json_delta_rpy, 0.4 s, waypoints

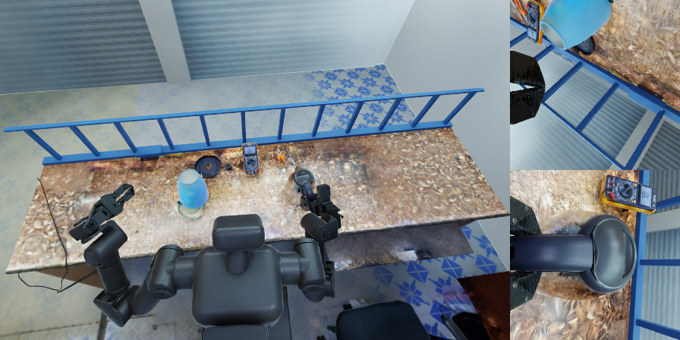R 389 -328 137, 73 21 -66, 25 -97 -3, 33. L 359 440 349, 85 -23 -47, 51 53 67, 0. Camera -157 -43 1292, 52 -3 -85, -4 -100 0

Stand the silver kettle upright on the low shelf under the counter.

{"right": {"position": {"x": -44.5, "y": -111.5, "z": 94.5}, "rotation": {"roll": -1.2, "pitch": -1.4, "yaw": 8.7}, "grip": 0.00}, "left": {"position": {"x": 0.0, "y": -0.1, "z": 0.0}}}
